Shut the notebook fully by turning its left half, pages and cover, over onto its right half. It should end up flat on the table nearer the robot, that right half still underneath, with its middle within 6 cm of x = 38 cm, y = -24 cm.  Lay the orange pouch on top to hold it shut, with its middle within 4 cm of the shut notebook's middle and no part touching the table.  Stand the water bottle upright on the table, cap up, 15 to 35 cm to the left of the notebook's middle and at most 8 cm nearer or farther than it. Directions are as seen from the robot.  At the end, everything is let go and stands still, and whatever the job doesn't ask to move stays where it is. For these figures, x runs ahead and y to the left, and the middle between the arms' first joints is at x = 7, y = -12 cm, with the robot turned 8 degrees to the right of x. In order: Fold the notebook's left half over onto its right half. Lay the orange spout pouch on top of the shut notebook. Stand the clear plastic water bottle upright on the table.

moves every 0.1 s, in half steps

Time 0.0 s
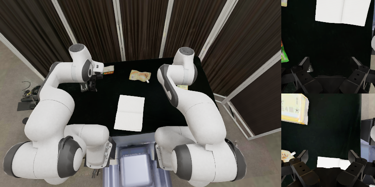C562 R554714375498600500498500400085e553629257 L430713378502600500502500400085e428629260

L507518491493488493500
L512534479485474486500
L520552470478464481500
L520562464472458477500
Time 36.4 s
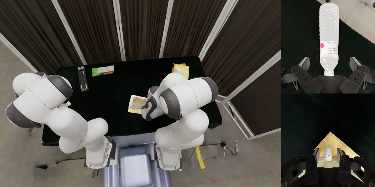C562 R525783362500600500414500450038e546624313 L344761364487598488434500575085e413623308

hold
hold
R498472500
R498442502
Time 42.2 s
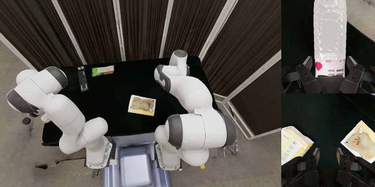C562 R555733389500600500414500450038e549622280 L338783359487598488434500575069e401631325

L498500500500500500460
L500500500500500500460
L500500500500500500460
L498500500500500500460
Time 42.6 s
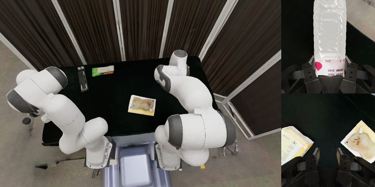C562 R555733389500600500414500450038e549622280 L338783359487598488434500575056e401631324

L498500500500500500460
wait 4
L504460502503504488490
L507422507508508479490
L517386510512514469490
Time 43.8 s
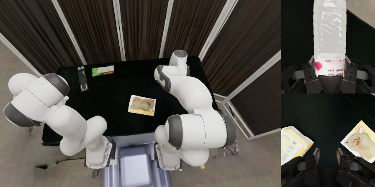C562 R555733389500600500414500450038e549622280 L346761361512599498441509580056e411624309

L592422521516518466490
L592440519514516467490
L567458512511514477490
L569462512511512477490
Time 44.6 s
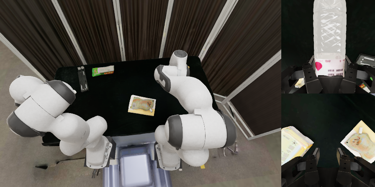C562 R555733389500600500414500450038e549622280 L369749366540592506453514587056e419621300

L579454515513512475490
L591450517513514471490
L571460512511510477490
L573462512513512477490
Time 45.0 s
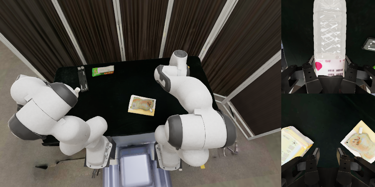C562 R555733389500600500414500450038e549622280 L380744368551586508460515590056e421621298

L579462511513512473490
L589460512514512469490
L595462513516514468490
L597464511516514466490
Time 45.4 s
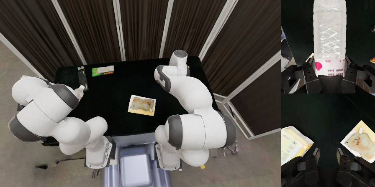C562 R555733389500600500414500450038e549622280 L392739370564576510467515593056e422621296

L591468511516514468490
L592472507516514468490
L594474507516514466490
L586478506514512467490
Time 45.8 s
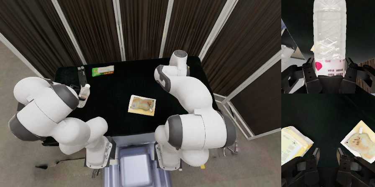C562 R555733389500600500414500450038e549622280 L406736371576564511475513596056e422621297

L588484504514512465490
L590490504515514461490
L578494503514512465490
L580500503514514463490
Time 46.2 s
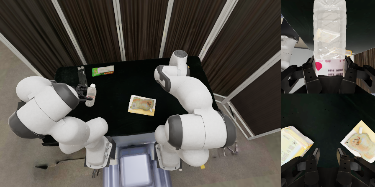C562 R555733389500600500414500450038e549622280 L419735372586550510483510598056e421621299

L582504503515514461490
L572504504512514465490
L578506505512514463490
L582506505513514461490
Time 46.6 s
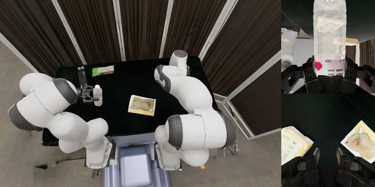C562 R555733389500600500414500450038e549622280 L431736372594534508490505599056e418622306

L574504507512514465490
L562520505509512471490
L550532506507510475490
L532548506504508480490
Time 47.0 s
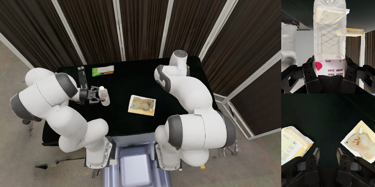C562 R555733389500600500414500450038e549622280 L440739371597522505495501600056e415624315

L517560506502506486490
L507564507501504490490
L501564510501504494490
L499552512
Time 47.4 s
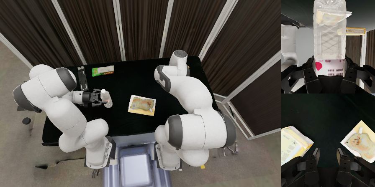C562 R555733389500600500414500450038e549622280 L442746371598518505495500600056e411628324

L499548512
L499544512
L501538510
L501536510
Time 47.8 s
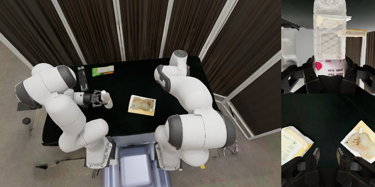C562 R555733389500600500414500450038e549622280 L442751371598517505495500600056e408631329

L501534508
L501532508
L501532508
L503532508
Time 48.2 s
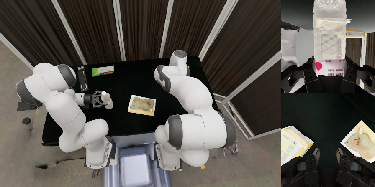C562 R555733389500600500414500449038e549622280 L442754371598517505495500600056e407633332

L503532508
L503526506
L501520506
L501516506
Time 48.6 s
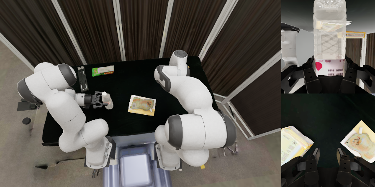C562 R555733389500600500414500449038e549622280 L442756371598517504496500600056e406634334

L501512506
L501512506
L501512506
L502512504
L502510502
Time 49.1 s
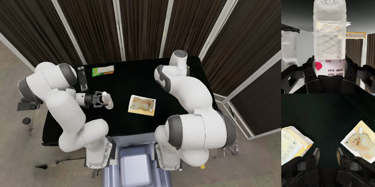C562 R555733389500600500414500449038e549622280 L442757372598517503497500600056e406635335

L500506500
hold
hold
L496496500
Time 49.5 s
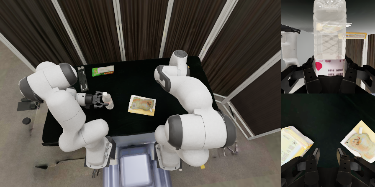C562 R555733389500600500414500449038e549622280 L442758372598517503497500600056e406636336

L498496500
L498496500
L500496500
L500496500
L500496500
L500496500
L502496500
L502496500
L502496500
L500496500
L500496500
L500496500
L500496498
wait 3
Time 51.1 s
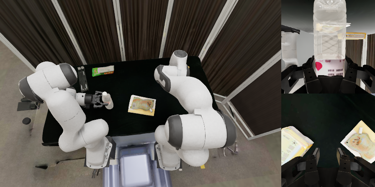C562 R555733389500600500414500449038e549622280 L442758373598518503497500600056e406635336

hold
L502498496500500500529
L502498498500500500529
L500498498500500500529
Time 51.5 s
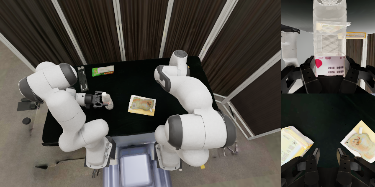C562 R555733389500600500414500449038e549622280 L442757372598517503497500600067e406635336

L500502500500500500522
L498504498498500500514
L498506498498500500506
L498506500
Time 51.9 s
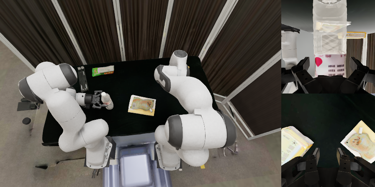C562 R555733389500600500414500449038e549622280 L442757372598517503497500600085e406635335

L498506500
L498506500
L500506500
L500506500
L500506500
L500506500
L470498501
L442488499
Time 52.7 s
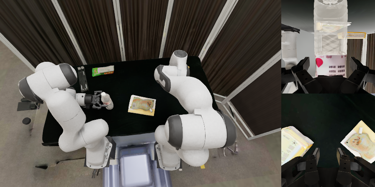C562 R555733389500600500414500449038e549622280 L441757372598517504496500600085e406635336

L436484501
L422478499
L424476497
L428476496
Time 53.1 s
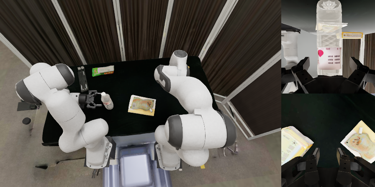C562 R555733389500600500414500449038e549622280 L431755372598518505495500600085e404635334

L448482496
L456486497
L462488496
L462488496
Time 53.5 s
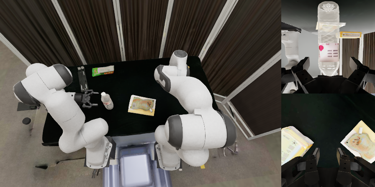C562 R555733389500600500414500449038e549622280 L425753372598518505495500600085e402635333

L464490496
L466490496
L470490495
L472490495
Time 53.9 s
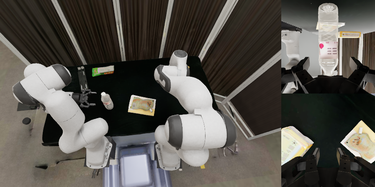C562 R555733389500600500414500449038e549622280 L421752372598518505495500600085e401636333

L472490495
L474490495
L481492494
L485494494
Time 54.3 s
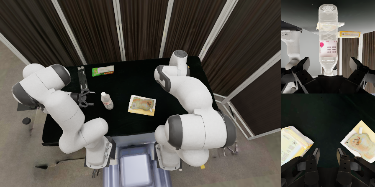C562 R555733389500600500414500449038e549622280 L419751372598518505495500600085e400636333

L489496495
L491496495
L491496495
L491494495
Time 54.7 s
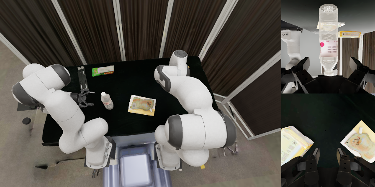C562 R555733389500600500414500449038e549622280 L418751372598518504496500600085e400636333

L492496497
L494496497
hold
hold
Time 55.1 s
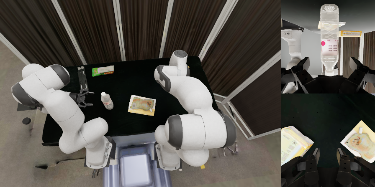C562 R555733389500600500414500449038e549622280 L417751371598517503497500600085e399636333

hold
hold
hold
hold
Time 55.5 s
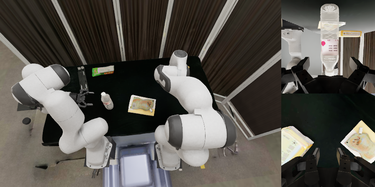C562 R555733389500600500414500449038e549622280 L417751371599517503497500600085e399636333

hold
hold
hold
hold
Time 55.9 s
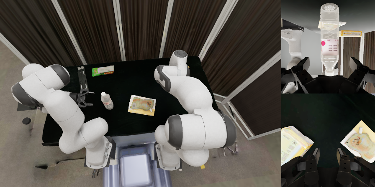C562 R555733389500600500414500449038e549622280 L417751371599517503497500600085e399636333

hold
hold
hold
hold
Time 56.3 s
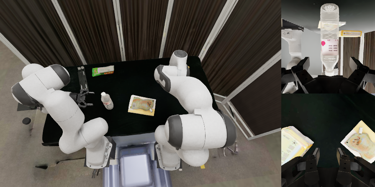C562 R555733389500600500414500449038e549622280 L417751371599517503497500600085e399636333

done
